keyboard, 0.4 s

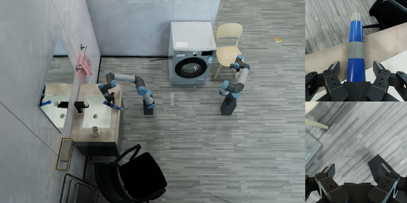R 1147 2686 2106, -1 100 -2, 73 -1 -68, 85. L -470 2460 1417, 36 86 -36, -40 -21 -89, 66. Camera 3286, 0 86 51, 100 0 0

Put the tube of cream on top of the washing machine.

L> d1 f4 s2
